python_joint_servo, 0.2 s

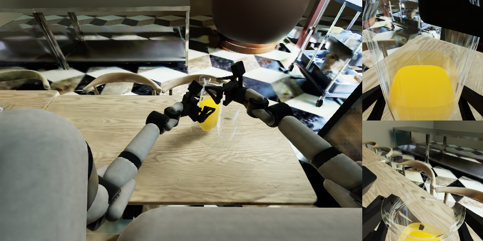R joints -12 32 -21 -101 31 5 -25, 634 -57 246, 67 74 -9, 74 -67 0, 73. L joints -10 13 -22 -88 7 9 -36, 623 -40 155, 52 -82 -26, -84 -54 0, 79. Torso joints 658. Base. Camera 64 60 638, 70 1 -72, 1 -100 0
right.servo_j([-0.214, 0.560, -0.370, -1.761, 0.533, 0.083, -0.443])
right.gripper.move(0.073)
left.servo_j([-0.176, 0.223, -0.387, -1.529, 0.129, 0.163, -0.634])
left.gripper.move(0.079)
torso.move(0.658)
base.move(0.000, 0.000, 0.000)

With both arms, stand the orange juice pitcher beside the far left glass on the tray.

right.servo_j([-0.208, 0.552, -0.374, -1.741, 0.522, 0.072, -0.450])
right.gripper.move(0.033)
left.servo_j([-0.170, 0.213, -0.385, -1.498, 0.123, 0.142, -0.639])
left.gripper.move(0.038)
